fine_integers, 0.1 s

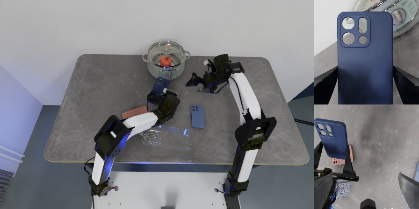R 436 -133 218, 18 63 -76, 11 -78 -62, 87. L 456 39 144, 91 21 -35, -3 -82 -57, 71. Camera -89 50 925, 52 0 -86, 0 -100 1
43617,-13338,21805,-24465,-584,-2750,8736,45598,3887,14376,-21949,4698,-14081,7091

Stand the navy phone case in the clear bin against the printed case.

43792,-12406,23255,-24051,-608,-2958,8805,44373,1434,16085,-20531,4690,-14954,3020
